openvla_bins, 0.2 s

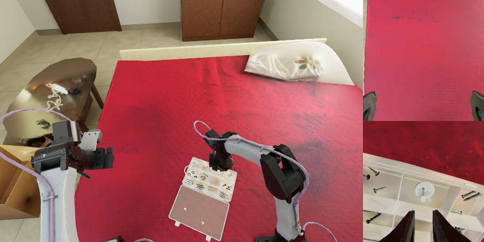R 182 239 909, 4 66 75, 99 6 -11, 16. L -297 139 667, 1 22 98, 100 -7 0, 90. Camera 907, -3 -64 -76

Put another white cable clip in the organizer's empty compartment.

120 129 117 127 110 108 48 128 128 128 128 128 128 255
